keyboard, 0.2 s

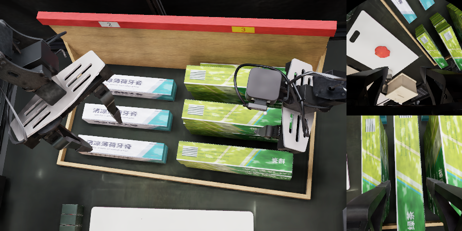R 15 705 213, -61 79 10, 17 1 99, 52. L -227 540 155, 19 96 -19, 74 -2 67, 53. Camera 850, -20 93 30, 98 21 0

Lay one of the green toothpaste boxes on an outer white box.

R> f10
